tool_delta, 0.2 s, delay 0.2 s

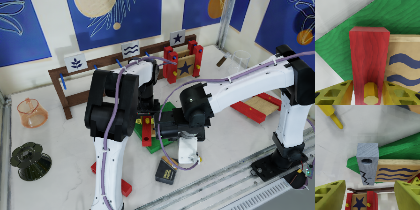R 91 593 463, 0 87 50, -100 1 -2, 56. L -38 634 551, 1 100 0, 100 -1 2, 32. Camera 693, 0 70 71, 100 0 0

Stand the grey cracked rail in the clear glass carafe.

R505499519499500499501 L500500500500500500494
